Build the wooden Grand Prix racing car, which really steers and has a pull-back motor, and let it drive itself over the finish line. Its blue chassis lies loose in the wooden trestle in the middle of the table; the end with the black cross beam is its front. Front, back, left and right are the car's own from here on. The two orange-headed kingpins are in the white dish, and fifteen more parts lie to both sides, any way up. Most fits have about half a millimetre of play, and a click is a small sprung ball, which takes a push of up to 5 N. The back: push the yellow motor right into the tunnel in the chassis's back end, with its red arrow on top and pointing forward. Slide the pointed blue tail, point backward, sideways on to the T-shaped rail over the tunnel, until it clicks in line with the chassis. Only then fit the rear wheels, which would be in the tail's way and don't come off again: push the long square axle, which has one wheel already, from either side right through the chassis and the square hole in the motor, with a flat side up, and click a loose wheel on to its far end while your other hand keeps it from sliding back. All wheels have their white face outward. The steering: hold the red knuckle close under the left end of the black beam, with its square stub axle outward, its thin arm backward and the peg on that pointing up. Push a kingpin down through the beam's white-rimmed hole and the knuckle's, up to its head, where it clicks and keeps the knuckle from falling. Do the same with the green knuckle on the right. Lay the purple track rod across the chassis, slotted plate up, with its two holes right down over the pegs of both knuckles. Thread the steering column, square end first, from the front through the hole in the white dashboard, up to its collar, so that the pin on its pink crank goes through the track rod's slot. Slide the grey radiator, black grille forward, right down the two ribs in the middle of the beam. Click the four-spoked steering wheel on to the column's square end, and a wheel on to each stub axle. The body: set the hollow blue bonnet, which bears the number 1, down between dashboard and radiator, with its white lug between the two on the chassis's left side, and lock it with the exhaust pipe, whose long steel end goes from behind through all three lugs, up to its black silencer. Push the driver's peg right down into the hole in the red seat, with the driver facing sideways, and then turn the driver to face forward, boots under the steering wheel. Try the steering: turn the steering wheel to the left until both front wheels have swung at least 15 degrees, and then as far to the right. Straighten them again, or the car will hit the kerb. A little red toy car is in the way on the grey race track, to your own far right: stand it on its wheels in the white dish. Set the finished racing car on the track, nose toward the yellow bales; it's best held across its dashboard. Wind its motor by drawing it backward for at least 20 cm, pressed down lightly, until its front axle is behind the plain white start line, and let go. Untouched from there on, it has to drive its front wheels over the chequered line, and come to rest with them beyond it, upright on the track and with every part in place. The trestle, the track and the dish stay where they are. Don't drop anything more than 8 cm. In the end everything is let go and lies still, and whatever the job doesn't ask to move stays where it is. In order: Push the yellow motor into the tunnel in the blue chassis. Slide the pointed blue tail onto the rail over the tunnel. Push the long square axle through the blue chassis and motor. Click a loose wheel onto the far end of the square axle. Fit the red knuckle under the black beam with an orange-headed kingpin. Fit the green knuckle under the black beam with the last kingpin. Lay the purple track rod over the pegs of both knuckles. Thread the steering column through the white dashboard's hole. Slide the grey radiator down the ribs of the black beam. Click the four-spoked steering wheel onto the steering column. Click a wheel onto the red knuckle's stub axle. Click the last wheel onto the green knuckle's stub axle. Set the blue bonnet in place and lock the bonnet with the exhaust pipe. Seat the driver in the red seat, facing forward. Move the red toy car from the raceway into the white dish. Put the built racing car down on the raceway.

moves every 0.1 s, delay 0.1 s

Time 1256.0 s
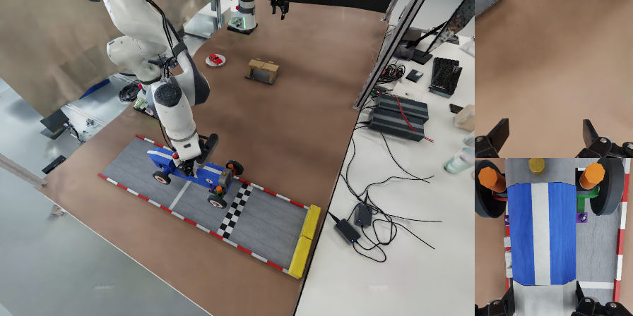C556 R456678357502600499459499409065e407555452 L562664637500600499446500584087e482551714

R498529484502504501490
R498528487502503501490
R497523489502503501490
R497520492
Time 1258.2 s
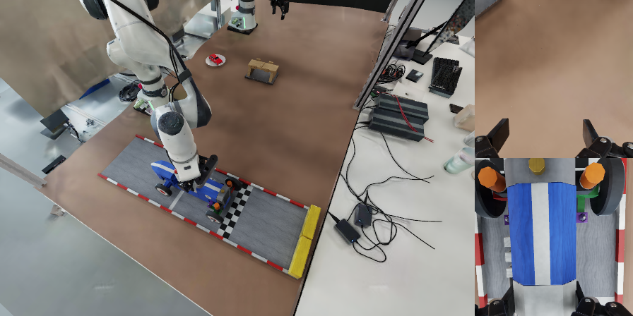C556 R455692351501600499456500410065e411562442 L562664637500600499446500584087e482551714

R499499503
R499499503
R499499503
R499499502
hold
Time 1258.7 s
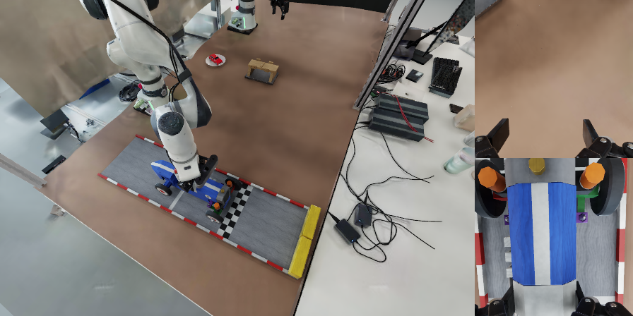C556 R455692351501600500456501410065e411562442 L562664637500600499446500584087e482551714

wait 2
R500501501
R499504501500500501490
R499507501
R498510501500499502490
R498512501
R498514502
R498515502500499502490
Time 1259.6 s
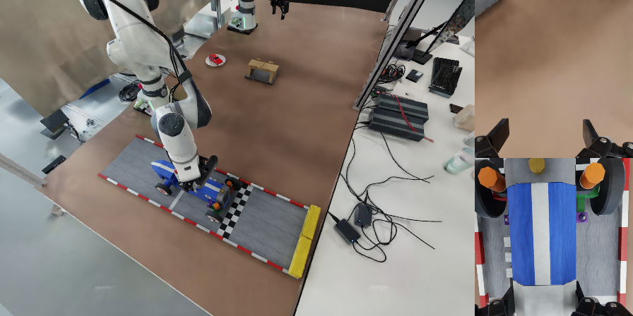C556 R454694352501600501455501411065e411562442 L562664637500600499446500584087e482551714

R498515501
R498514501500499502490
R499514500
R499512499
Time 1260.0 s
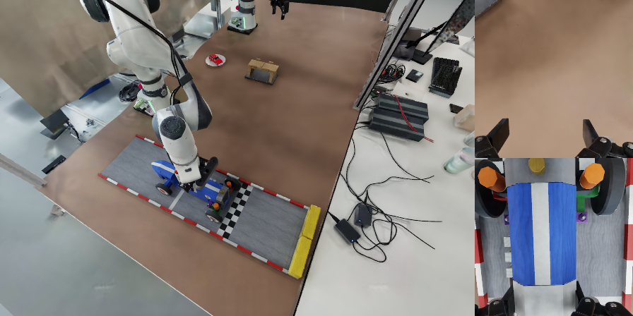C556 R454696353500600503455502411066e412563441 L562664637500600499446500584087e482551714

R499510499
R499510499
R499510499
R500510499
R500510499
R499510499
R499509498
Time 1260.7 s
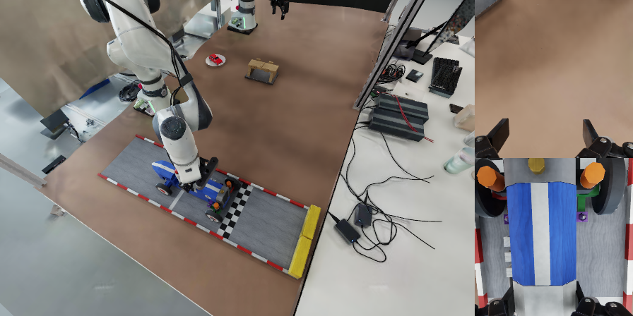C556 R454697353499600503456502410066e412563441 L562664637500600499446500584087e482551714

R499509498
R498509498
R498509498
R497508499
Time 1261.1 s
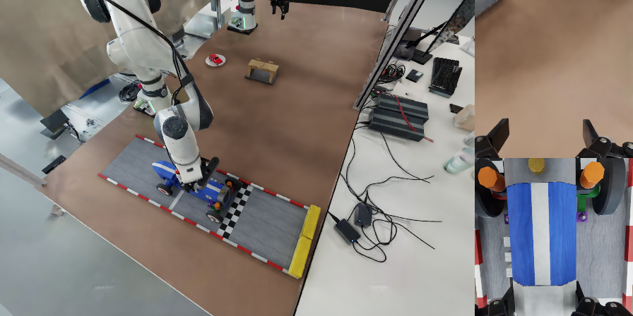C556 R455697353499600501456501410066e413563441 L562664637500600499446500584087e482551714

R496508499
R495508500
R495508500
R488508504
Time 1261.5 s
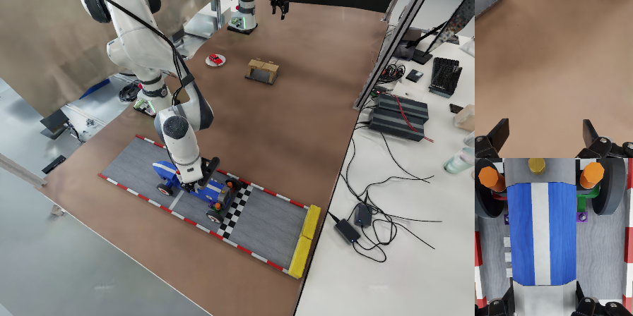C556 R455697353499600501456501410066e412563441 L562664637500600499446500584087e482551714

R481508507
R470508513
R459508518
R451508523
R446508526
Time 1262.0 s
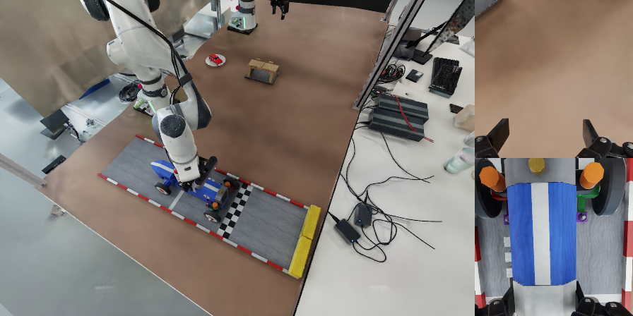C556 R450697355499600501455500411066e411562443 L562664637500600499446500584087e482551714

R444508527
R444508528
R445508527501498500490
R445508527
